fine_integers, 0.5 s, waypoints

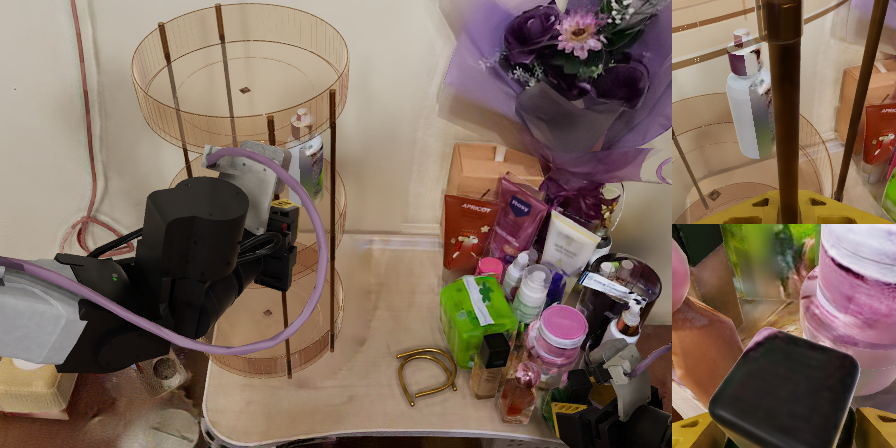R 247 -300 51, 69 56 -46, 62 -78 -3, 51. L 287 58 331, 91 -32 -24, -34 -94 -1, 5. Camera -225 -15 806, 72 2 -69, 3 -100 0
24713,-30032,5145,-22855,-7682,-13658,5081,28732,5828,33139,22921,-4034,17918,546

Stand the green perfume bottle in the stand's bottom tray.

23551,-29809,7686,-22482,-8430,-13595,4440,28622,5839,32370,23153,-4128,17599,18
